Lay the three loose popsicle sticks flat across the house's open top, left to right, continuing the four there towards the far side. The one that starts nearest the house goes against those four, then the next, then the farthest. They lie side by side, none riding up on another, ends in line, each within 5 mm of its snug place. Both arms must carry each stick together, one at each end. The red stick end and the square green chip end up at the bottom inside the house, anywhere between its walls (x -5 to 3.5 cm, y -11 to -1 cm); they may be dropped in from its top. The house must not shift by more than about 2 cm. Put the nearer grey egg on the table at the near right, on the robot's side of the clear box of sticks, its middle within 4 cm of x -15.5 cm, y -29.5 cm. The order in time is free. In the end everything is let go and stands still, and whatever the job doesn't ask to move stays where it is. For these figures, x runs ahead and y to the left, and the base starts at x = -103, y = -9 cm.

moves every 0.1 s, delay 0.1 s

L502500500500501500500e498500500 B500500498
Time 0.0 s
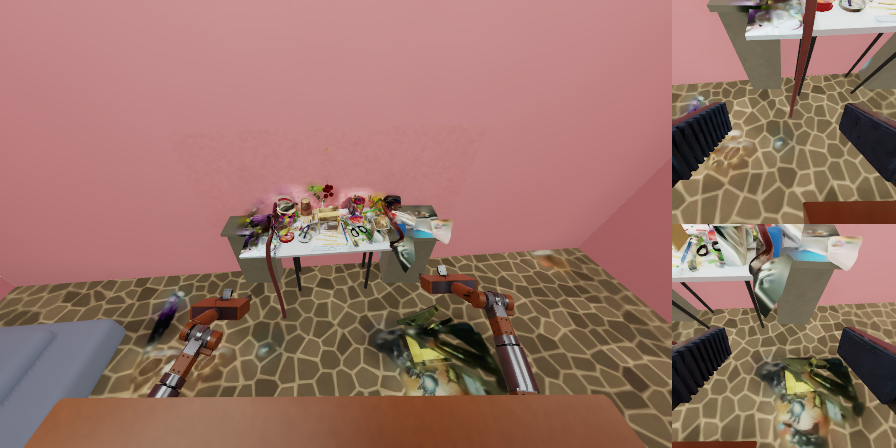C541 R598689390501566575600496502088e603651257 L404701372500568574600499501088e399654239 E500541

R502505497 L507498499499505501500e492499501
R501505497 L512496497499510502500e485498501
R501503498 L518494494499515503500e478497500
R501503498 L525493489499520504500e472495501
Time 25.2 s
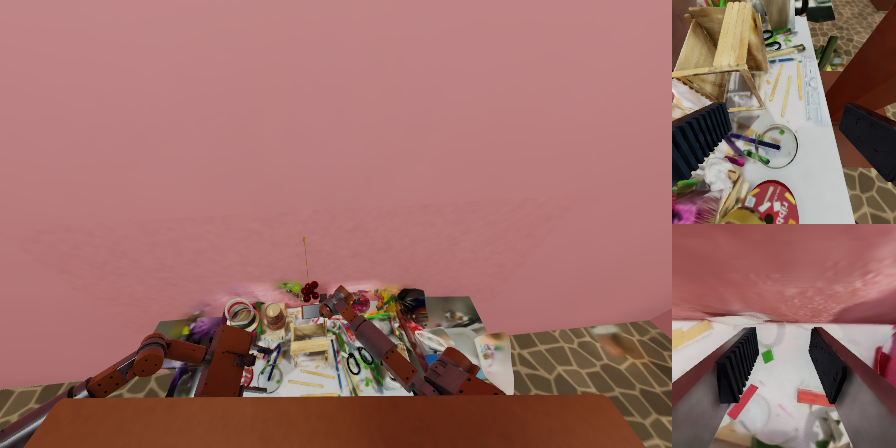C541 R488721367494586550599500512039e550638278 L451690302571571504506500400088e348636239 E500541

R500500500500500500492
R500500500500500500492
R500500500500500500492
R500500500500500500492
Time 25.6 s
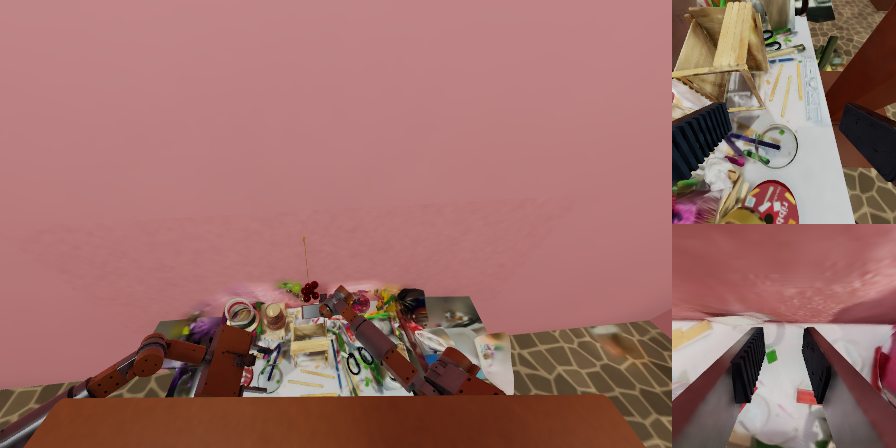C541 R488721367494586550599500512028e550638278 L451690302571571504506500400088e348636239 E500541

R500500500500500500492
R500500500500500500492
R500501500500500500492
R500501500500500500492
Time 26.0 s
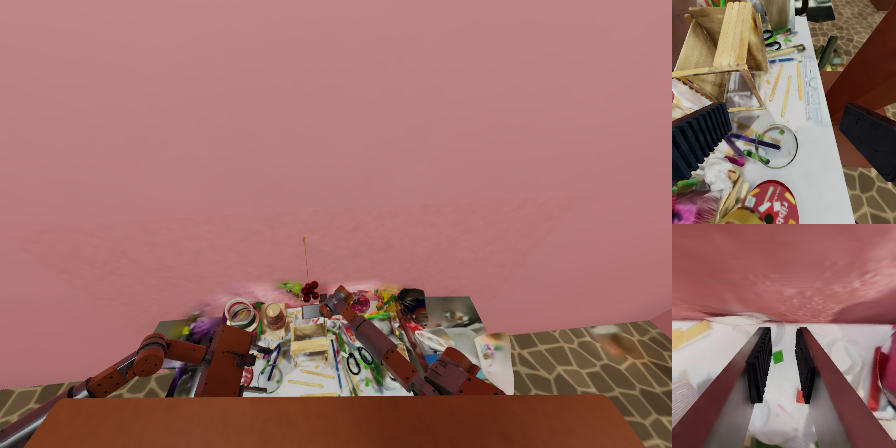C541 R488721367494586550599500512017e550638278 L451690302571571504506500400088e348636239 E500541

R500500500500500500493
R500500500500500500495
R500500500500500500495
R500500500500500500495
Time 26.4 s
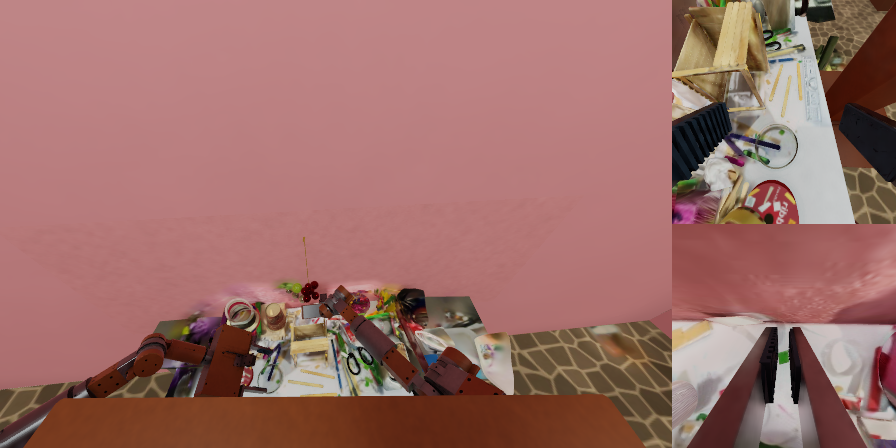C541 R488721367494586550599500512008e550638278 L451690302571571504506500400088e348636239 E500541

R500500500500500500495
R500500500500500500495
R500500500500500500495
R500495500500500500506
R500489500
R500493500
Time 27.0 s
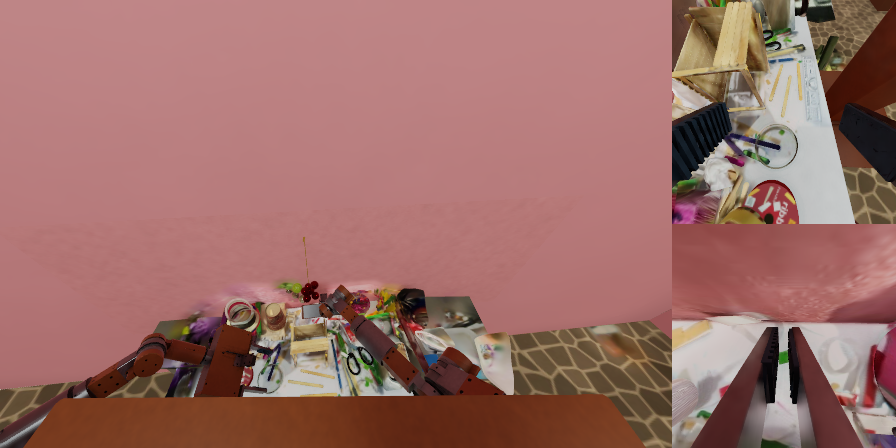C541 R489720367495586550599499512007e550638278 L451690302571571504506500400088e348636239 E500541

hold
hold
hold
R502498496499501500500
R504495492497501499500
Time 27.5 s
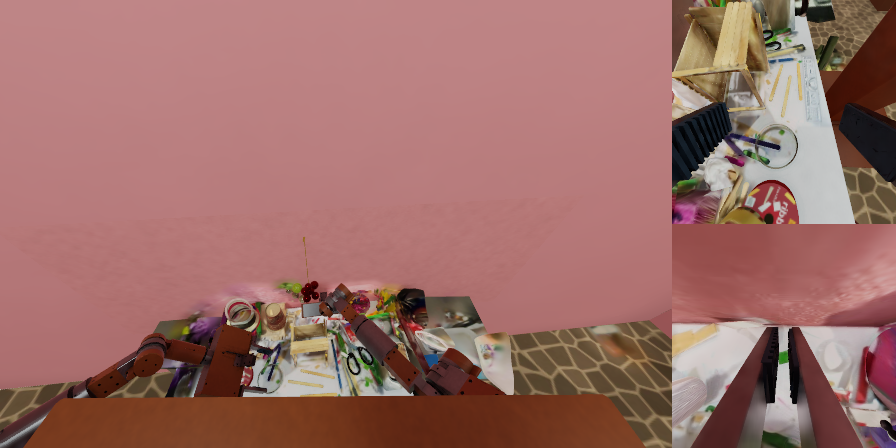C541 R489718367495586550599499512007e550639278 L451690302571571504506500400088e348636239 E500541

R503493492496501500500
R502492493497501501500
R502492494497500501500
R502492494497499501500
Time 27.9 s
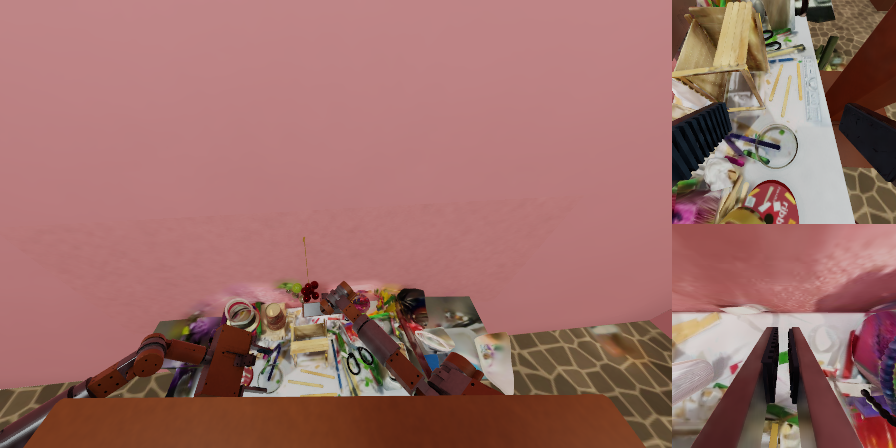C541 R490715363495589546599500511007e551640276 L451690302571571504506500400088e348636239 E500541

R502491495497500501500
R501491494497500501500
R499490495497499500500
R499490495497499500500
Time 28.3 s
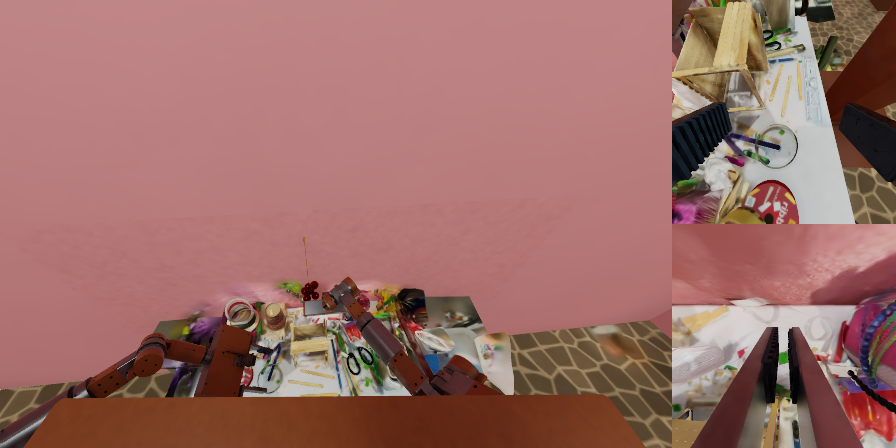C541 R491712360494591541599501511007e553641276 L451690302571571504506500400088e348636239 E500541

R500490496497499501500
R499490497497499501500
R499490497497500500500
R499490496498499500500
